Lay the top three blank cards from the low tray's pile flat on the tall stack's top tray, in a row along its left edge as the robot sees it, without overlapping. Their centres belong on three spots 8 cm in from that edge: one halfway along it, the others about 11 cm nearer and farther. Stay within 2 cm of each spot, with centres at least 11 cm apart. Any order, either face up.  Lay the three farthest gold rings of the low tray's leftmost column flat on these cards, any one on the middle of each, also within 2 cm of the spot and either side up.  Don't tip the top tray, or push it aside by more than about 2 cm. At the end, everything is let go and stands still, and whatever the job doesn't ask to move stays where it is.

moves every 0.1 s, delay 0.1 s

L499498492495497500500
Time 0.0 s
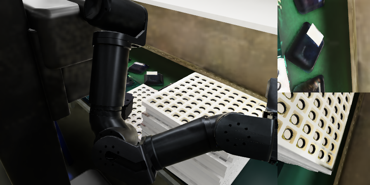C533 R586612377527557578594501466107e489598348 L482643533570558542553498415107e376601463

L498496484489494500500
L498492479485492499500e509502488
L498491478484491499500e511502489
L497490477485492501500
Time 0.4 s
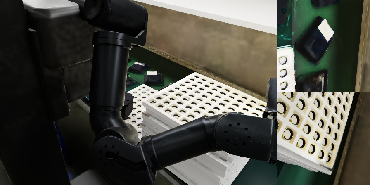C533 R586612377527557578594501466107e489598348 L481642525566565537560484422107e379602458

L497490474484492501500
L498489471484494502491
L495491471486495505491
L496493480491497504492
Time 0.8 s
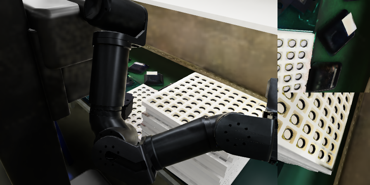C533 R586612377527557578594501466107e489598348 L480638512561575526568468434103e385603455

L496496478492499505485
L496494471491500507487e501502507
L497494468490501507491e501502507
L497495468491503507481
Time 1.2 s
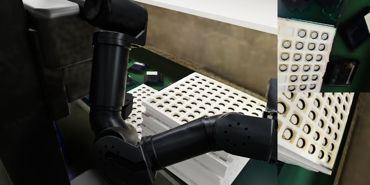C533 R586612377527557578594501466107e489598348 L478635501553583517572466440086e386604456

L497495466492504508483
L498494464493504509488
L499494463493506509479e467496565
L498494462494508509482e456485622
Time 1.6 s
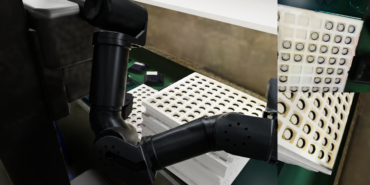C533 R586612377527557578594501466107e489598348 L476633489544590506574468441069e388605457

L492496462496510511488e476473643
L490497459496511512479e513464640
L489498464497511512481e539462617
L489499472499510511487e549466585
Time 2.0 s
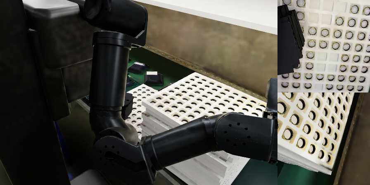C533 R586612377527557578594501466107e489598348 L476630473532594493573470438042e382597504

L493498482500508508500e543475553
L497497488501506505486
L500497490500504503486
L499498490499504502491
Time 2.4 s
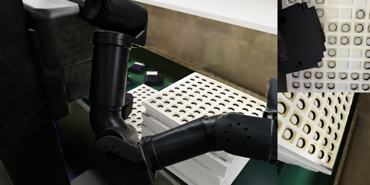C533 R586612377527557578594501466107e489598348 L473630464521597488570477432027e397588526

L499498491499502502500
L499499493500502503500e520492511
L500498493500503502500e520492510
L501498494500502501500
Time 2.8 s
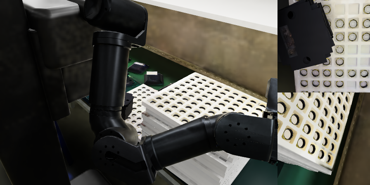C533 R586612377527557578594501466107e489598348 L473629461517598486568478430021e404586530

L500498493499502502500
L499499494
hold
Le505495504
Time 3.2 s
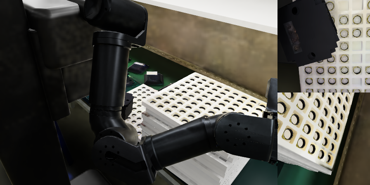C533 R586612377527557578594501466107e489598348 L473628458514598485567479429021e409585531

Le504495504
hold
hold
hold
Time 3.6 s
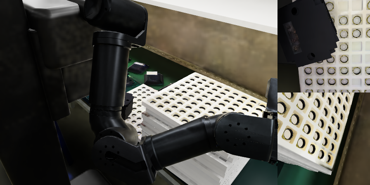C533 R586612377527557578594501466107e489598348 L473628459514598485567479429021e410584532

L501502501500499500500
L502505502500497500500
L503506503500497500500
L502507502500497501500e510491507
L502507503501497501500e512489509
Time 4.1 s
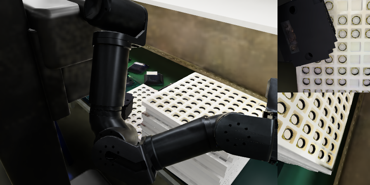C533 R586612377527557578594501466107e489598348 L474629459515598485569479431021e410584532

L503506504
L503506503501498500500
L504506503500497500500
L503506502500497501500e509492506
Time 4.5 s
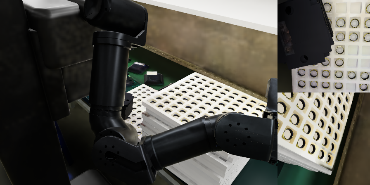C533 R586612377527557578594501466107e489598348 L475632460515598486572480433021e413582534

L502507503500497501500e512490507
L504506504501498500500
L503506504501497500500
L503506503501497500500
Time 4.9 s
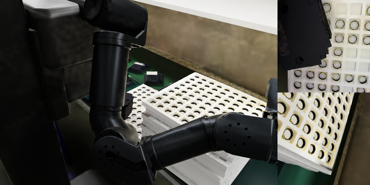C533 R586612377527557578594501466107e489598348 L476634461515598487574480436021e415580535

L502507502500497501500e509494504
L502506502e511491505
L504506505501498500500
L504507504501497500500
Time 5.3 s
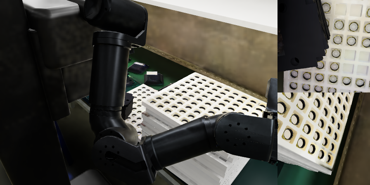C533 R586612377527557578594501466107e489598348 L477637461515598487577480439021e418578536

L503506503501497500500
L502506502501497501500e510494503
L502507503500497501500e512493504
L503506504
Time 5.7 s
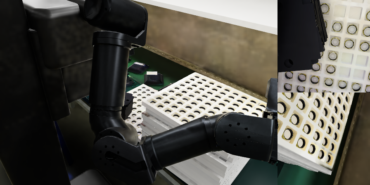C533 R586612377527557578594501466107e489598348 L478639462515598488579481442021e419578536

L503506504501497500500
L503506504501497500500
L502507502501497501500e508496501
L502507503501497501500e510495502
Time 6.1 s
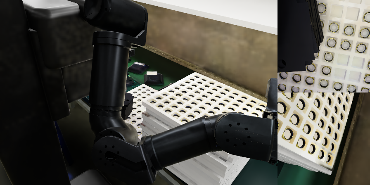C533 R586612377527557578594501466107e489598348 L480641463515598489582481445021e421577536

L504506504501498500500
L503506504
L503506503500497500500
L503507503500496501500
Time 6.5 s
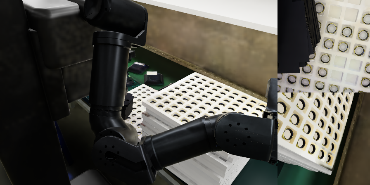C533 R586612377527557578594501466107e489598348 L481643464515598490583482447021e423576537

L502506503500497501500e509496501
L502504502e510493502
L501502503
L501502502
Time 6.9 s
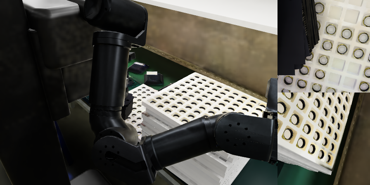C533 R586612377527557578594501466107e489598348 L481645465515598490585482450021e425576537

L500503501
L500503501
L500503501e507496501
L500503501e507495502
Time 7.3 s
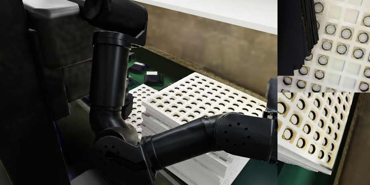C533 R586612377527557578594501466107e489598348 L482646465515598490585482450021e425576537

L500500500
hold
hold
hold
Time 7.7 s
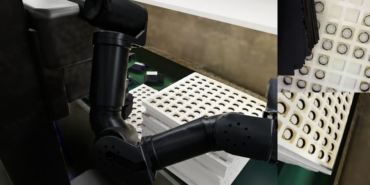C533 R586612377527557578594501466107e489598348 L482646464515598490585482450021e428575537

hold
L507495497
L514490492
L522492490
L522497491
L519500493
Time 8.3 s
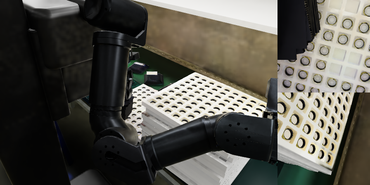C533 R586612377527557578594501466107e489598348 L487644461515598491585483450021e433575535

L513500494e517496495
L510500495e516494496
L510500497
L509501498
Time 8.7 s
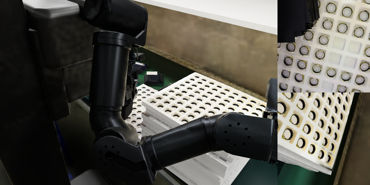C533 R586612377527557578594501466107e489598348 L491644459514598490585483450021e439574532

L508500497
L508500497
L507500497e511495497
L507500497e511494498
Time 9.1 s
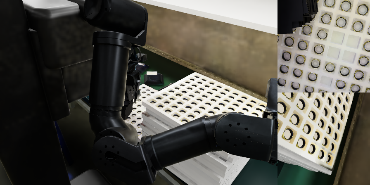C533 R586612377527557578594501466107e489598348 L495644457515598491585483450021e442574531

L505500500
L502500501
hold
hold
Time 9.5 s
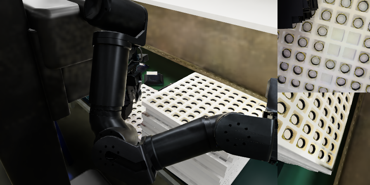C533 R586612377527557578594501466107e489598348 L496644456515598491585483450021e445573530

L501505500
L501510500
L497508501
L494503502
L491501505
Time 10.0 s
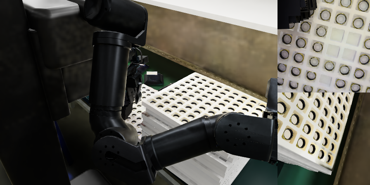C533 R586612377527557578594501466107e489598348 L496646457515598491585483450021e444574530

L489501507
L488501508
L489500508
L489500508
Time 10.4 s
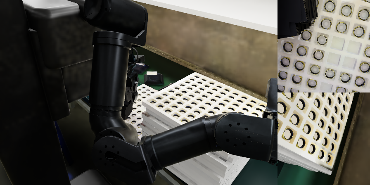C533 R586612377527557578594501466107e489598348 L491646459515598491585483450021e440573533

L488500508
L488491508499500498500
L489483507498500497500
L484484511496500492500
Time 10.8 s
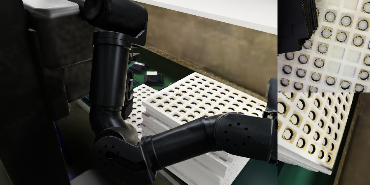C533 R586612377527557578594501466107e489598348 L487644462516598490584481450021e434571537

L478490514493500488500
L468494518492499488500
L468493519491499486500
L466493519491499486500
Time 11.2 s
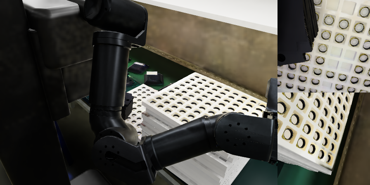C533 R586612377527557578594501466107e489598348 L479639467535591479578459453021e413565543

L467493520492499487500
L478497513495499493500
L483498513496498494500
L485495511495500491500
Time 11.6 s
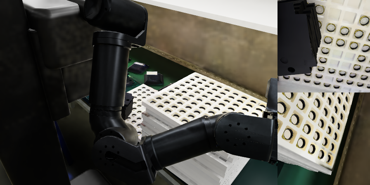C533 R586612377527557578594501466107e489598348 L468636472550581470570442458021e386555543

L482498514496499493500
L487498511497499495500
L489499509498499496500
L491499508498499496500
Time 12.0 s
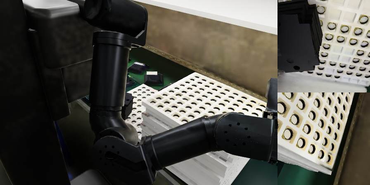C533 R586612377527557578594501466107e489598348 L463634476558574465563432462021e372549538

L492499507498499497500
L494499506499499497500
L494499505499500497500
L493500504498500497500
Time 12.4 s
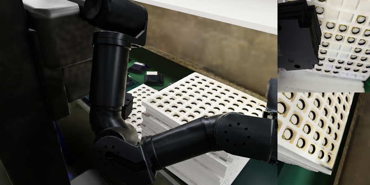C533 R586612377527557578594501466107e489598348 L460633478562569463560428464021e366546534

L494500506498499497500
L495500504
L497501502
hold
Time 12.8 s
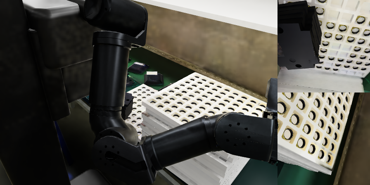C533 R586612377527557578594501466107e489598348 L458633479564567462557425466021e363544532

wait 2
L499505501497500495500
L498509501494500490500
L496515502492500487500
L495516501491501485500
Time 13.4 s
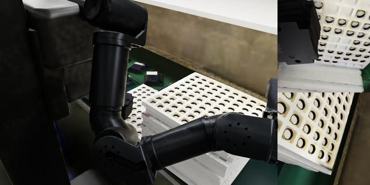C533 R586612377527557578594501466107e489598348 L459634479570559459551419470021e364545533

L494519501491501486500
L494519501490501486500
L494519500490501485500
L494519500491500485500
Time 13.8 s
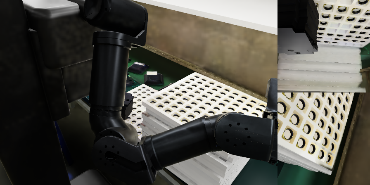C533 R586612377527557578594501466107e489598348 L458639480581534452529406483021e372551537

L494518499492501487500
L495517498492501488500
L503511497495500493500
L508508492498501497500e507515496
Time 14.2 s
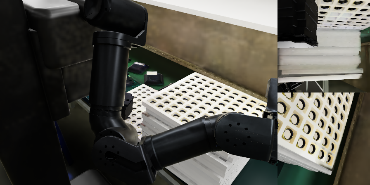C533 R586612377527557578594501466107e489598348 L456644481586508449507400495021e384564539

L513502492e504510496
L515500491
L509496494500500500489
L504492498500500500489
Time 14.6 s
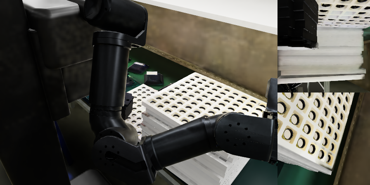C533 R586612377527557578594501466107e489598348 L460647478585506448505400497021e387568538

L501493501500499500483
L501495501500500500488
L501494501
L501492501
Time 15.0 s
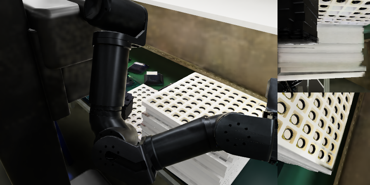C533 R586612377527557578594501466107e489598348 L461644477585505448505400497002e385567538

L502480499
L504469497
L515463489501502502499
L524463481503504503499
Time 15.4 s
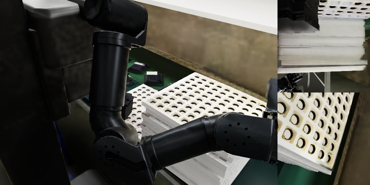C533 R586612377527557578594501466107e489598348 L462636475585507448506400497002e382561539

L531461476503506502499
L532463475503506502499
L533464474503506502499e507499503
L533464472503507503499e512503504
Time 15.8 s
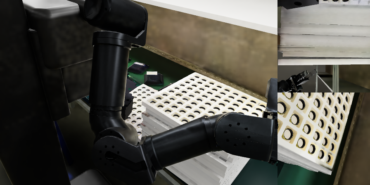C533 R586612377527557578594501466107e489598348 L473622466580515442512401491002e382557541

L533464471503507503499
L532463471503507502499
L532463471503507502499
L533464471504507502499
